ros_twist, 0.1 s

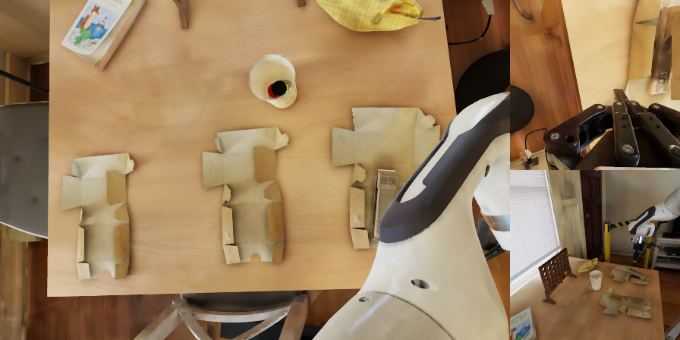R 529 -354 51, 2 37 -93, 5 93 37, 1. Camera 459 -200 848, 12 24 -96, 2 -97 -24

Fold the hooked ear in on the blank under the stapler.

twist: {linear: {x: -0.002, y: 0.002, z: -0.044}, angular: {x: 0.00, y: 0.00, z: 0.00}}
gripper: {position: 0.001}
